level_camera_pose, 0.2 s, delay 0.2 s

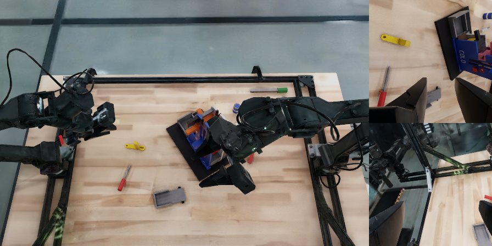R 29 644 193, -82 42 -38, -22 38 90, 72. L -232 820 367, 57 81 15, 79 -59 15, 27. Camera 1041, -1 90 43, 100 1 0
R507661298418542462478538590072 L442705342557581515579441515027

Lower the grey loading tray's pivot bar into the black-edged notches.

R506663298419544463479538590074
